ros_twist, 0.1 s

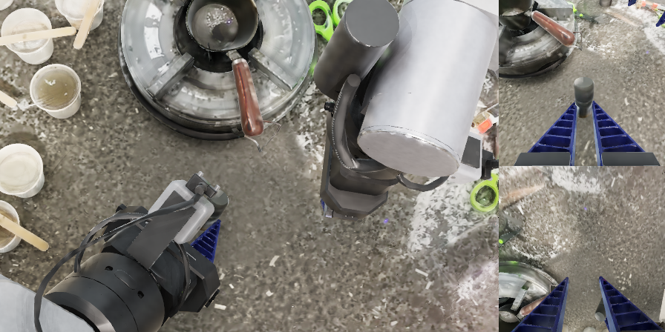R 332 -130 126, 0 0 -100, -99 14 0, 43. L 301 -6 68, 59 -50 -63, -64 -77 1, 21. Camera 146 3 870, 26 -7 -96, -1 -100 6

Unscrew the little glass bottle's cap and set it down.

right_twist: {linear: {x: -0.064, y: 0.220, z: -0.023}, angular: {x: -0.02, y: 0.04, z: -0.02}}
right_gripper: {position: 0.049}
left_twist: {linear: {x: 0.011, y: -0.043, z: -0.050}, angular: {x: -0.87, y: -0.79, z: -0.43}}
left_gripper: {position: 0.000}
